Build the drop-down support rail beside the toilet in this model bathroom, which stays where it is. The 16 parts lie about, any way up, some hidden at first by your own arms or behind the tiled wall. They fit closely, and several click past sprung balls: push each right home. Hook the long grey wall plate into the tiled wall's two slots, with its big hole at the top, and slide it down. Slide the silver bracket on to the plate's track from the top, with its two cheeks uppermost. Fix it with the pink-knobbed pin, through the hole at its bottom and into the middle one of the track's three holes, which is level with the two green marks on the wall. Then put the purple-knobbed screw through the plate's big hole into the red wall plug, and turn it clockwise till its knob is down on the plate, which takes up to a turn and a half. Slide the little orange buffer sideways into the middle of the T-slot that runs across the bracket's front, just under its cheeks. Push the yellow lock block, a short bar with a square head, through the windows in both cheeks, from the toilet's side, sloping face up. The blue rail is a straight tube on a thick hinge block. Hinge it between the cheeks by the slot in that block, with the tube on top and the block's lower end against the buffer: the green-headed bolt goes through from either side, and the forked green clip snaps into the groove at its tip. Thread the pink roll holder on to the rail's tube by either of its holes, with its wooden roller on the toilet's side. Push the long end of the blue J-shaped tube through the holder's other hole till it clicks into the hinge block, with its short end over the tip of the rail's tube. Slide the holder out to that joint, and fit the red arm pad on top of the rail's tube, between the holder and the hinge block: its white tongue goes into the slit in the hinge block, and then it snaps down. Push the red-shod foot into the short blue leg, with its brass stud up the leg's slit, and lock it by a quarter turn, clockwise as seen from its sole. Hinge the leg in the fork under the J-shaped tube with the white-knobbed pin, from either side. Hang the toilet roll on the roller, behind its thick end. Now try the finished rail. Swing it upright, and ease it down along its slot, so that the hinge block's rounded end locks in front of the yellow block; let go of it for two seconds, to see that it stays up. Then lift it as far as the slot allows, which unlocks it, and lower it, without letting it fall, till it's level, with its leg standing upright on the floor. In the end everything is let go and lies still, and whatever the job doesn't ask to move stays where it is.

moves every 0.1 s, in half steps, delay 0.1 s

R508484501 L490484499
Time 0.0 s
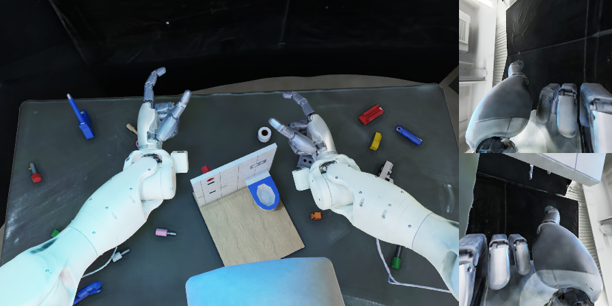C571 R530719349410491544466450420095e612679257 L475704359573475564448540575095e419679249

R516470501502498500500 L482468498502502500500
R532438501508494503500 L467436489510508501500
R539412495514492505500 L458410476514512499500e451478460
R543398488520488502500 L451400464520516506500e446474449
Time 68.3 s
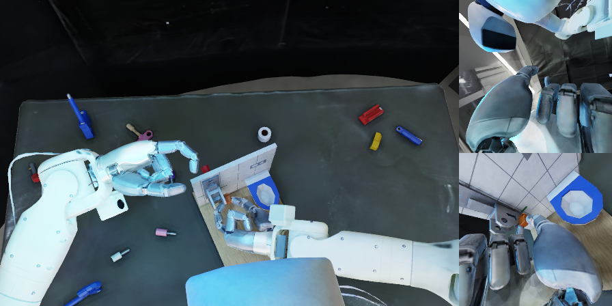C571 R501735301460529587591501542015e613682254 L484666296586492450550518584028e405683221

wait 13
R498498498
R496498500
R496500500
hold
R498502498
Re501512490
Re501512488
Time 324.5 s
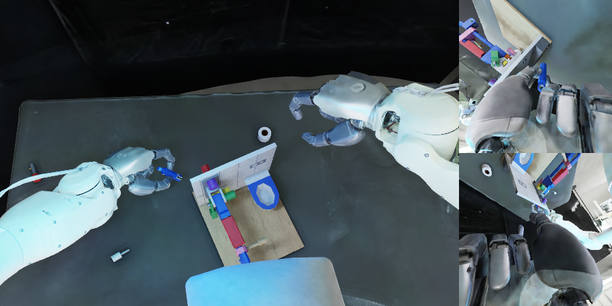C571 R536673322457590498531513406028e629641249 L467732317554583491499512599014e409638247

L442546499516538550490
L439542509516538550490
L448538520518532544490
L456536526519528540490
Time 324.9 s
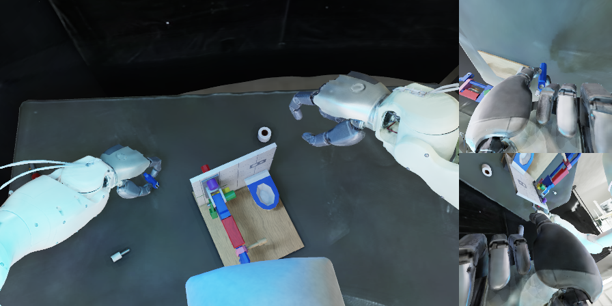C571 R536673322457590498531513406028e629641249 L454742317517598491524504597014e415635253

L474534520512520525490
L491530513509510511490
L497518506506504505490
L500504502
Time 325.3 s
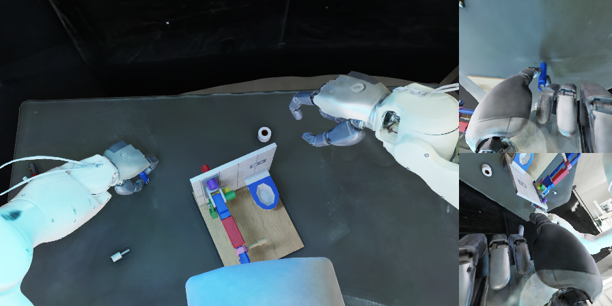C571 R536673322457590498531513406028e629641249 L450749321501600499535501594014e420636258

hold
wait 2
L500508500
L500516500500498498490
L500514498
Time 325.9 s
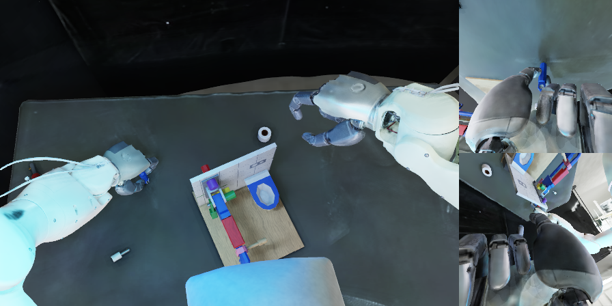C571 R536673322457590498531513406028e629641249 L449750321501600499535500594014e420637258

L500508500
hold
hold
hold
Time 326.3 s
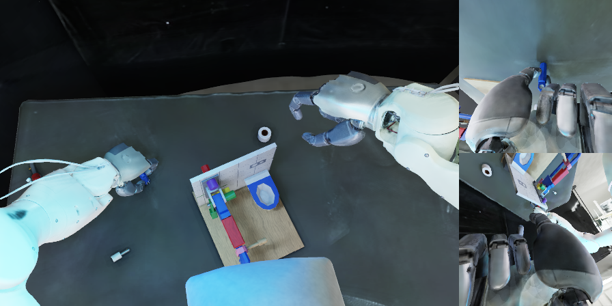C571 R536673322457590498531513406028e629641249 L449752321501600499535500594014e420639258

hold
L502500500500498500521
L500500500500498500521
L500500498500500500515
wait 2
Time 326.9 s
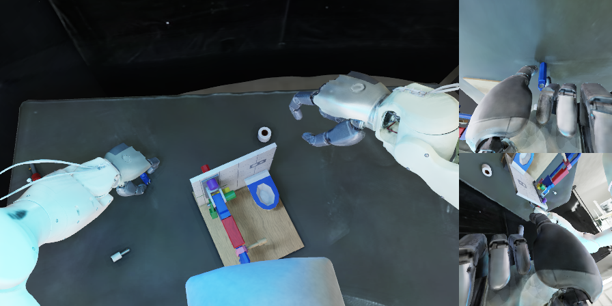C571 R536673322457590498531513406028e629641249 L450752321501600499534500594030e420638258

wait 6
L500490502
L500482500
L498468500
L498456500
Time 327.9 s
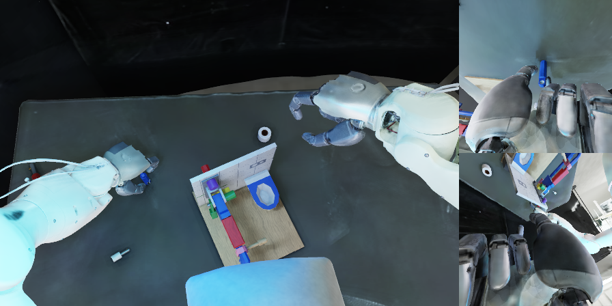C571 R536673322457590498531513406028e629641249 L450749321501600500534500594030e420636257

L504456502502494496500
L510462501503490492500
L522460502504476482500
L534454505506462472500
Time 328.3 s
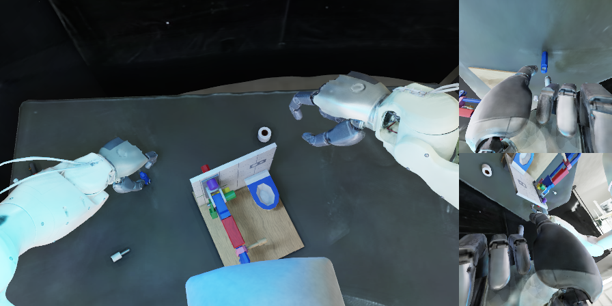C571 R536673322457590498531513406028e629641249 L451740321506600501528497596030e417631253

L524460506507454468500
L512466505507452468500
L496478502505452470500
L486488503503450470500
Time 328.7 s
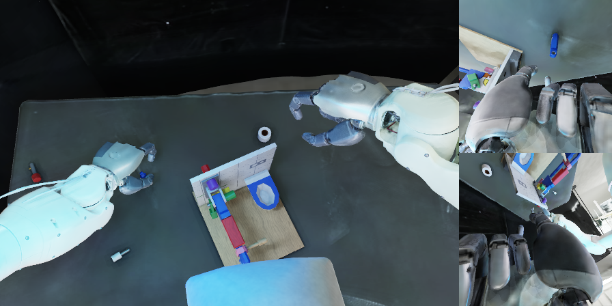C571 R536673322457590498531513406028e629641249 L455732322527596512493490599030e410632247

L472508496500448472500
L463522491498448474500
L463538485496452478500
L468552479495458484500
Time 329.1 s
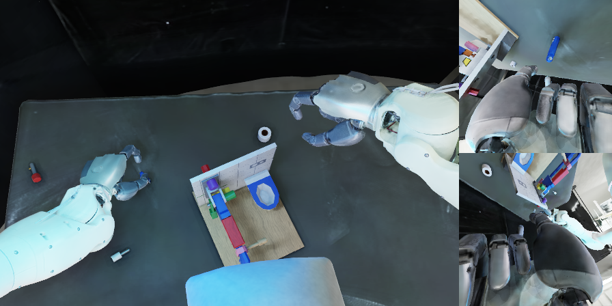C571 R536673322457590498531513406028e629641249 L449734321538589525454495589030e405637241

L483546484497474490500
L497536494496486496500
L500518498498494498500
L500506500
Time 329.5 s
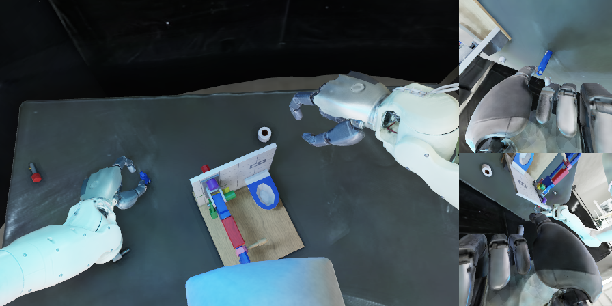C571 R536673322457590498531513406028e629641249 L446742319539587530439500579030e404643242

L500500502
hold
hold
L510516505500498500500
L517532512500494500500
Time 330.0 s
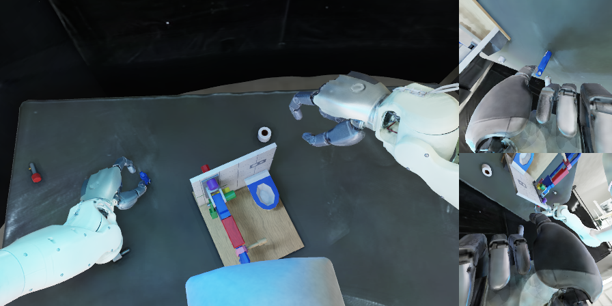C571 R536673322457590498531513406028e629641249 L446743319539587531439500579030e405644243

L513528507
L508516503
L504510502
L506510505
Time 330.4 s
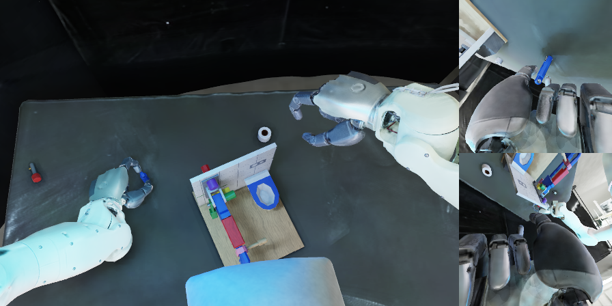C571 R536673322457590498531513406028e629641249 L448748321538587531437500577030e408647247

L504508504
L502504502
L502502500
hold
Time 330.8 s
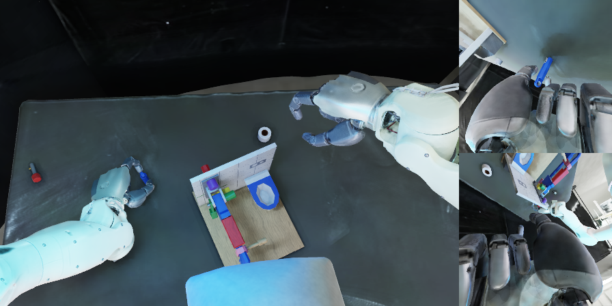C571 R536673322457590498531513406028e629641249 L449749321538587531437500577030e409648248

hold
hold
L500500500500500500468
L500500500500500500468
L500500500500500500489
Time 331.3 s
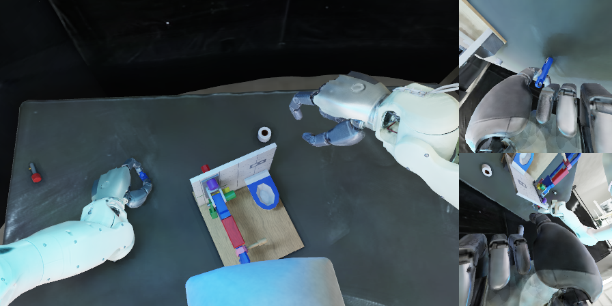C571 R536673322457590498531513406028e629641249 L449749321539587531437500577013e409648248

L500500500500500500489
L500500500500500500489
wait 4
L500492500
L500484500
L498474500
L498466500
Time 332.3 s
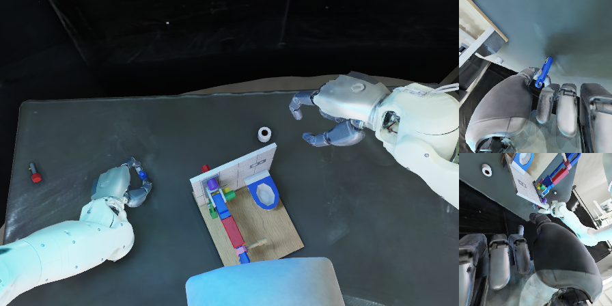C571 R536673322457590498531513406028e629641249 L449747321539587531437500577013e408647247

L498468502
L500472502
L500484500
L498496500
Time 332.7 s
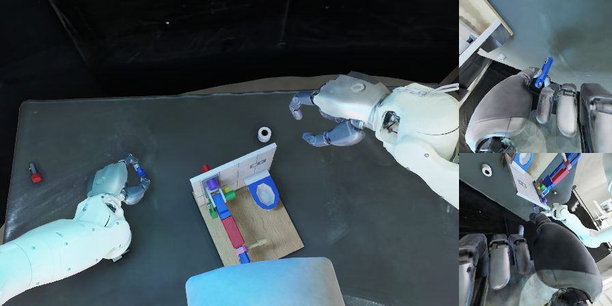C571 R536673322457590498531513406028e629641249 L449741321539587531437500577013e407643245

hold
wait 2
R506484505 L504484502500502500490
R513468507500502502500 L506466505502504500490
R544452526499510514500 L527438516508512501490
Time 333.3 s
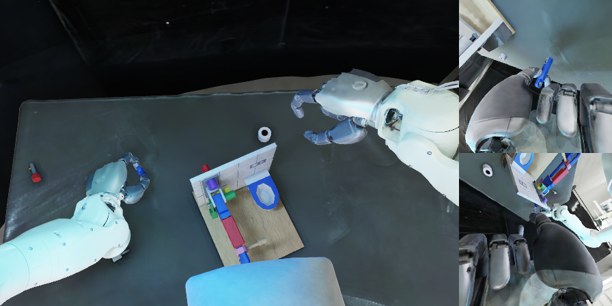C571 R537670322457590498531513406028e630641248 L450738322539587531438500578013e406641244

R575444543496518522500 L548420526512520503490
R598458547496524524500 L565414532516528505490
R608474548498526524500 L574418529520534506490
R615488542498526522500 L580420525522536506490e528456519
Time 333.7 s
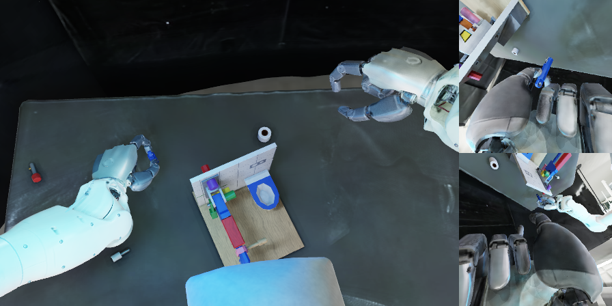C571 R554661331444583503515514402028e634641241 L460722327542585532452491587013e407633244

R619496537498526518500 L584420521521536508490e532454523
R620502527499526514500 L589422516523538510490
R621504521499526512500 L591426510523540512490
R623504515501526510500 L592428504523540512490
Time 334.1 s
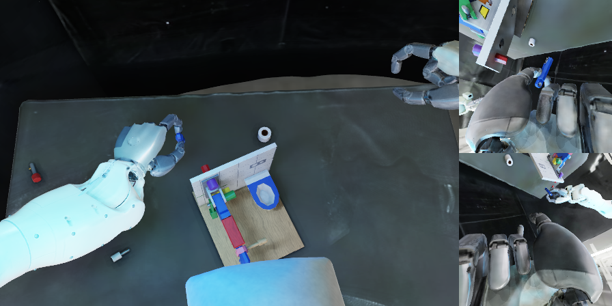C571 R579660338435575514494514401028e638643232 L479705331546582534479473594013e413625248

R624504509501526506500 L593428498525540512490
R624504503502524504500 L593430492527540514490
R625502499504524502500 L596432486527542516490
R623498495504524498500 L598436481529542517490
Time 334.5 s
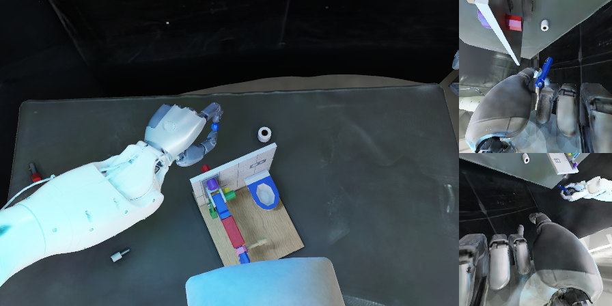C571 R606661340436572527475514404028e640644224 L499690330548580535511455589013e421617251

R623494491504524496500 L596440476529542517490
R622488487505522492500 L599442471530542519490
R620484482505522488500 L597446466532542521490
R606494485507518487500 L599454465534542521490
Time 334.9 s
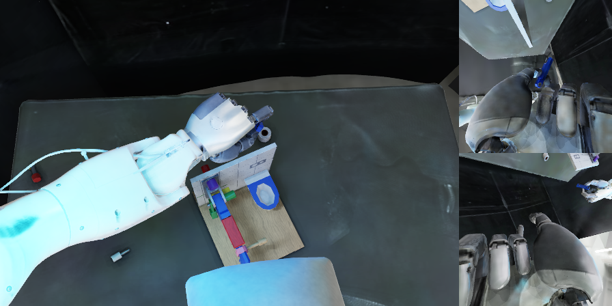C571 R633660338445573540460519411028e641645218 L519678324548579538543441568013e431610253

R593506488507514485500 L604460463536542519490
R555520491503508490500 L597482472531536517490
R521530494 L590502484527528514490
R504518498 L561516495515516507490
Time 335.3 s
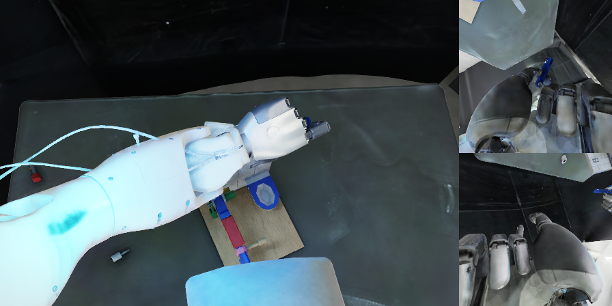C571 R648662335455576547454526415028e642645215 L540672318549576543567436537013e444605256

R502504500 L534520503504506502490e518522522
L514512503e501518514
L502504502
L500498502
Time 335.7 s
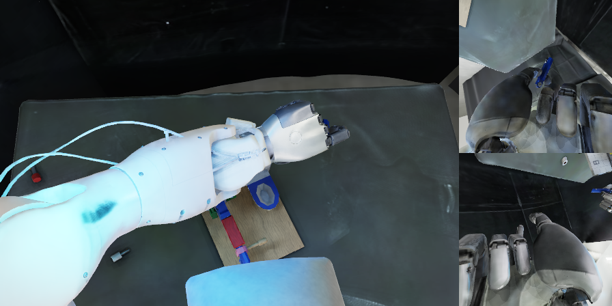C571 R649663335455576547454525415028e642645215 L547675318549575544570436531013e449607259

hold
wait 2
R504486504498502504500
R507472507495502508500
R478488526484498527500
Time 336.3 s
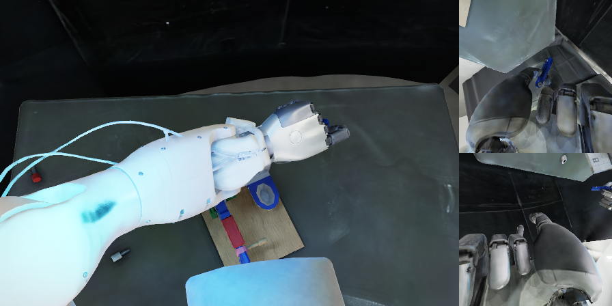C571 R649661336454576546453523415028e641645217 L547675318549575544570436531013e449607259

R446508543474494544500
R414530545470490550500
R396544539469488552500
R389550528472486550500
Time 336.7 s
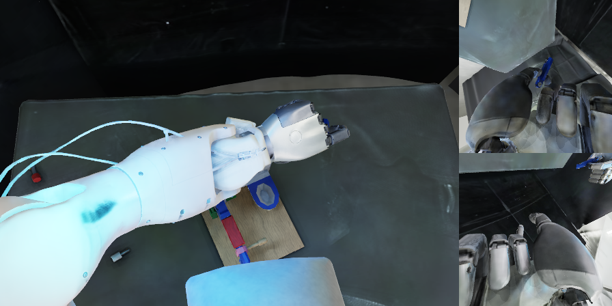C571 R636664344429563530455492411028e639645229 L547675318549575544570436531013e449607259

R386552518472484548500
R385554508472484548500
R384554500472484548500
R387554488470484548500
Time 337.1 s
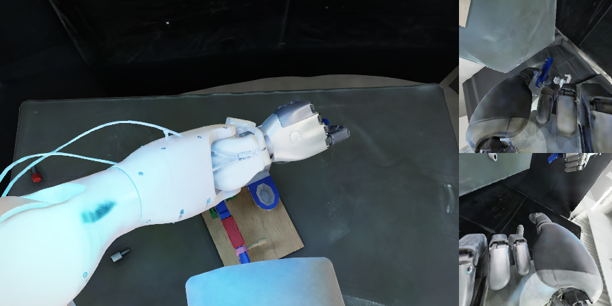C571 R611674347407536510475459412028e635648239 L547675318549575544570436531013e449607259

R385552480470484548500
R388546472470484550500
R389542466467484553500
R397536459467486553500
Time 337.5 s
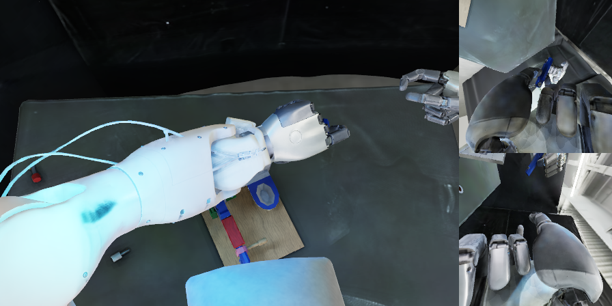C571 R587683342400498495505436423028e632654244 L547675318549575544570436531013e449607259

R404530455467488551500
R414522452465490551500
R420518451465490551500
R430512452465492551500
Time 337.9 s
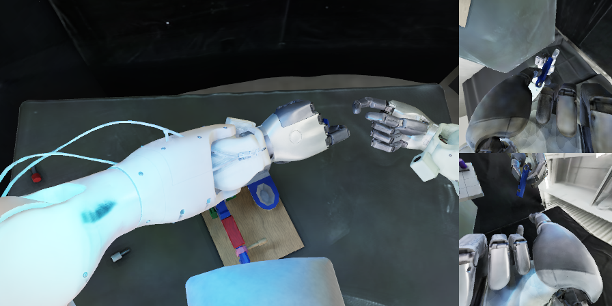C571 R567688333410457493539428442028e630660246 L547675318549575544570436531013e449607259

R436504452463492553500
R446498453463494553500
R452496456463496551500
R459494460463496551500
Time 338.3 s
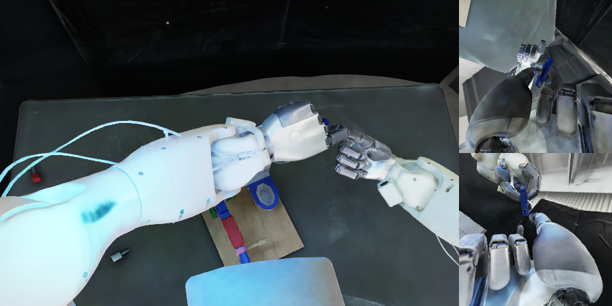C571 R554688323434425506569437463028e629665245 L547675318549575544570436531013e449607259

R465492463463496551500
R473490465464498549500
R479488470462500549500e498530482
R486490479462502549500e498532482
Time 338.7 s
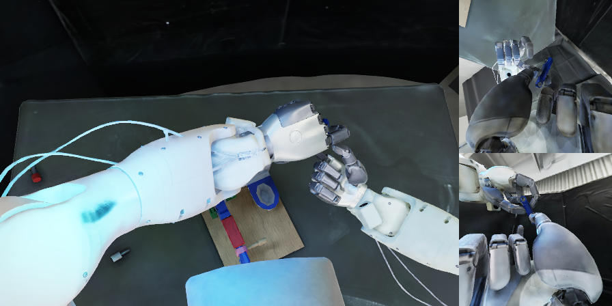C571 R548686316467410529589460479028e628670245 L547675318549575544570436531013e449607259

R490492481460502549500
R493490491464502545500
R496492502468504539500
R499490512482504526500e493524489
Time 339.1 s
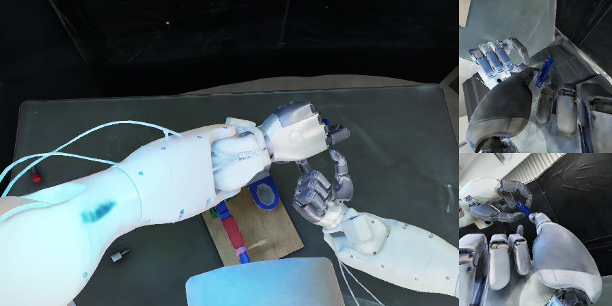C571 R546684314499416554598488484028e627675242 L547675318549575544570436531013e449607259

R500488520491502513500e495522490
R501496512495502506500
hold
hold
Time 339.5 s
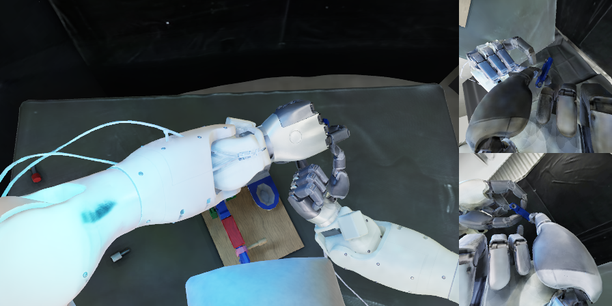C571 R546683316508420560598497483028e626678241 L547675318549575544570436531013e449607259

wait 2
R501484510500498504500
R504470522501498506500
R502476518
R501488510
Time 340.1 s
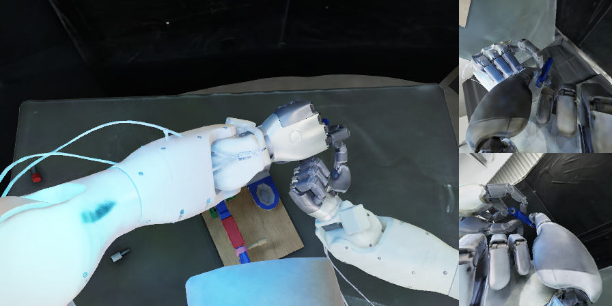C571 R546679319510420560599499483028e626677242 L547675318549575544570436531013e449607259

R499490506e501512488
R501490506e501514486
R502496504
R500496502
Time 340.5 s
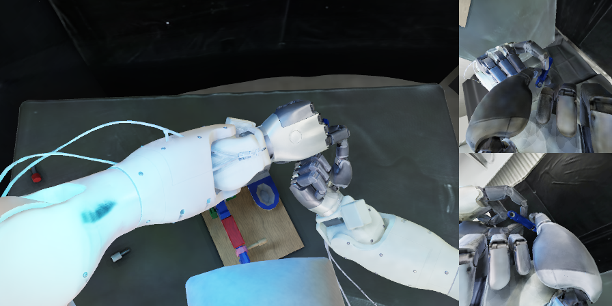C571 R547677321510420559599500483028e626679241 L547675318549575544570436531013e449607259

R500498500500500500471
R500498500500500500471
R498500500500498500489
R500500500500498500489
